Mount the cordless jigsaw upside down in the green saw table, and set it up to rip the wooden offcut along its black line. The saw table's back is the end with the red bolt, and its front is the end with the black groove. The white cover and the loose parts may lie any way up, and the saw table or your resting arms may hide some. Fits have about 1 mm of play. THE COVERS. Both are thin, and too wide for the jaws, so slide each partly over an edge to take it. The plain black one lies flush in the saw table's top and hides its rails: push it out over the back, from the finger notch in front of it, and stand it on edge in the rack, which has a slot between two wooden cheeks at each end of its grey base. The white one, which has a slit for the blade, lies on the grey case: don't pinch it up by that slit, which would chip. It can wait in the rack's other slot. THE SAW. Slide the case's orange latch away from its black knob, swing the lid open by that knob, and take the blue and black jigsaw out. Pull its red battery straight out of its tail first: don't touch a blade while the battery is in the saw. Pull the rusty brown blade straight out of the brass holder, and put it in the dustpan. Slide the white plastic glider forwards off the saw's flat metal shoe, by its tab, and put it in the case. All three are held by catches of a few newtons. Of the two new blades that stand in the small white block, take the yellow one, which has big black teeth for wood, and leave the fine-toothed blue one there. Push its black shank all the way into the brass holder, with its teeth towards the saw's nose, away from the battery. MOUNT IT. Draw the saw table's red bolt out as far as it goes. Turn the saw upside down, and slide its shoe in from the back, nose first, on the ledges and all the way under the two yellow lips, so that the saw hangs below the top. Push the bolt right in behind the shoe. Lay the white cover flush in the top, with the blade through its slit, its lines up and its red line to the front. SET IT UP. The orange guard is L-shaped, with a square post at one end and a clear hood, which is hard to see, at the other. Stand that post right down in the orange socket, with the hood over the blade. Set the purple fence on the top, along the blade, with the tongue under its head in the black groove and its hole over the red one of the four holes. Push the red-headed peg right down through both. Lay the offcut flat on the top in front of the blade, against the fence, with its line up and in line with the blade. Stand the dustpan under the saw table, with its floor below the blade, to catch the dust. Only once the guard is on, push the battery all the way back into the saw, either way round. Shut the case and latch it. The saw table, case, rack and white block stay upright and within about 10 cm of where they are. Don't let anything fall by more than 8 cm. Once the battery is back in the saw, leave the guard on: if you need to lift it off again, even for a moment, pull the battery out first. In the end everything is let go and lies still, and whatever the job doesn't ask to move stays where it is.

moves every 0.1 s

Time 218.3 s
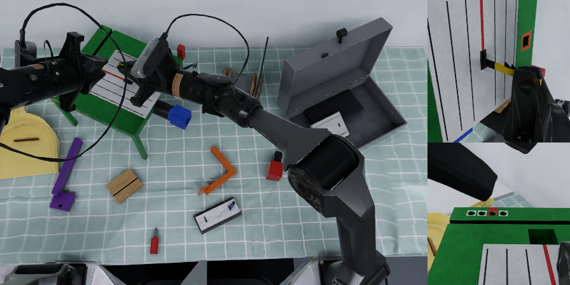C567 R452659358410524537539502592002 L449645350542564565528423557020

R498496498
R496498496
R498498499
R500498501
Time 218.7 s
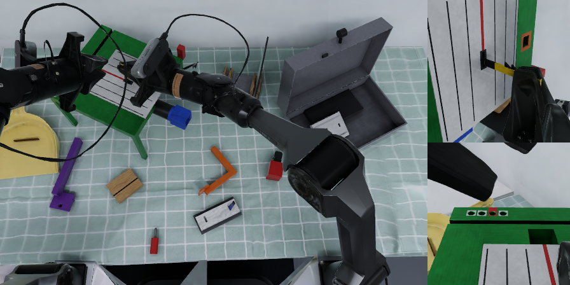C567 R452659358410524537539502592002 L449645350542564565528423557020

R500498502
R500498502
R500498503
R501498504
R501498505
R502498506
R500497503
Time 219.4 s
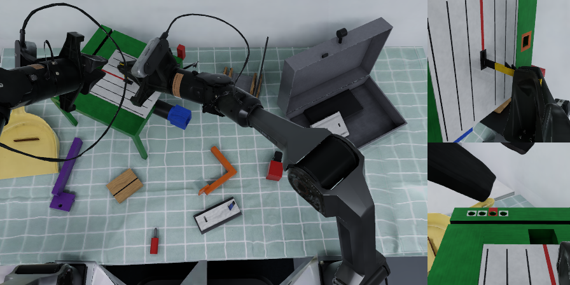C567 R452659358410524537538503592002 L449645350542564565528423557020

R498497500
R498497499
R498498498
R497498497
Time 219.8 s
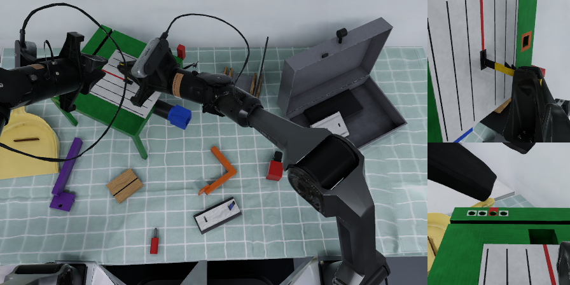C567 R452659358410524537538502592002 L449645350542564565528423557020

R497498496
R496498496
R496498496
R497498495
